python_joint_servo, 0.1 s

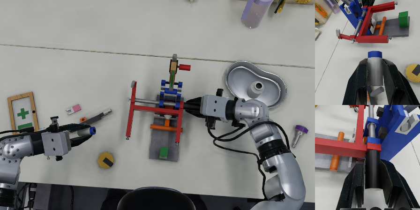R joints -50 -52 44 22 33 -8 58, 325 -69 76, 18 87 -45, 97 -7 24, 18. L joints 8 72 11 -7 -38 -17 -64, 234 176 133, 36 -83 -41, -89 -19 -40, 18. Camera 68 2 925, 29 1 -96, 5 -100 0
right.servo_j([-0.874, -0.902, 0.773, 0.390, 0.569, -0.147, 1.004])
right.gripper.move(0.018)
left.servo_j([0.133, 1.261, 0.197, -0.126, -0.667, -0.289, -1.118])
left.gripper.move(0.018)

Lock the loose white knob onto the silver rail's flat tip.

right.gripper.move(0.016)
left.servo_j([-0.093, 1.204, 0.077, -0.063, -0.645, -0.365, -1.170])
left.gripper.move(0.000)
